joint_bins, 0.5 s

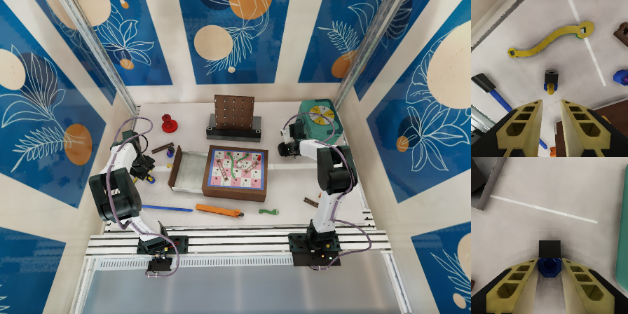R joints 7 112 64 -12 -4 -7, 441 -244 17, 48 11 -87, 24 -97 1, 28. L joints 17 96 65 -54 -3 -39, 292 401 76, 6 8 -99, 85 -53 0, 24. Camera -146 7 973, 50 0 -87, -2 -100 -1

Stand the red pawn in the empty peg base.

128 112 128 112 128 127 159 128 128 128 128 128 128 66
